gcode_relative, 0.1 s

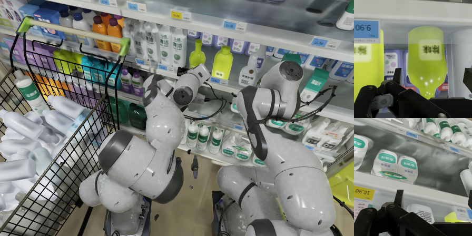R 351 -304 402, 47 -1 -88, 0 100 -1, 88. L 528 -54 412, 89 -18 -42, 21 98 3, 88. Camera -311 16 1141, 60 1 -80, 2 -100 0

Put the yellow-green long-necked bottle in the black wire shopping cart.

T2 G91 G1 X1.4 Y-0.7 Z-0.6 A0.1 B0.2 C-0.1 S88.4
